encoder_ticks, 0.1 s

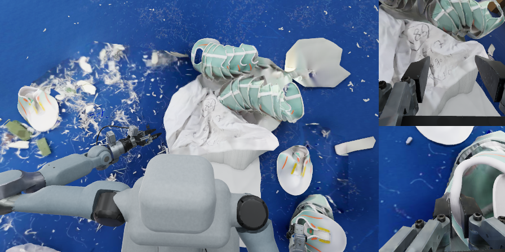R joints -144 69 60 92 28 11 -8, -50 -593 149, 52 -32 -79, -14 -95 29, 10. L joints 84 1 -1 -121 -92 -13 21, 354 149 381, 53 -77 -35, -53 -63 57, 52. Camera -10 -21 1517, 33 1 -94, 5 -100 1
407,2828,2734,3100,2367,2178,1952,10,2999,2062,2041,672,1003,1902,2282,52

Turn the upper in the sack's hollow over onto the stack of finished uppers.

421,2821,2731,3071,2368,2189,1944,0,2999,2062,2041,672,1003,1902,2282,52
